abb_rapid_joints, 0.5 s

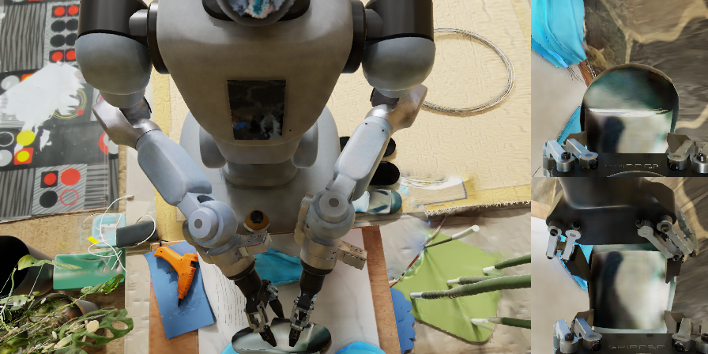R joints -68 73 -5 115 -53 -26 -29, 439 42 538, 73 45 -51, 66 -26 71, 75. L joints 73 -71 -5 -123 -91 -9 -48, 445 79 545, 79 -21 -58, 51 -31 80, 85. Camera 369 5 1441, -31 1 -95, 1 100 1
T_ROB_R: MoveAbsJ [-67.7,73.2,-4.5,115.4,-52.7,-26.0,-29.1], vmax, fine, tool0;
T_ROB_R: g_MoveTo 74.7;
T_ROB_L: MoveAbsJ [73.2,-70.9,-5.2,-122.9,-90.9,-9.4,-48.1], vmax, fine, tool0;
T_ROB_L: g_MoveTo 85.5;

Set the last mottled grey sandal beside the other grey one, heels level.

T_ROB_R: MoveAbsJ [-68.0,73.1,-4.8,116.0,-52.9,-26.4,-29.1], vmax, fine, tool0;
T_ROB_R: g_MoveTo 103.0;
T_ROB_L: MoveAbsJ [73.1,-71.1,-5.0,-122.9,-90.8,-9.5,-48.1], vmax, fine, tool0;
T_ROB_L: g_MoveTo 44.6;
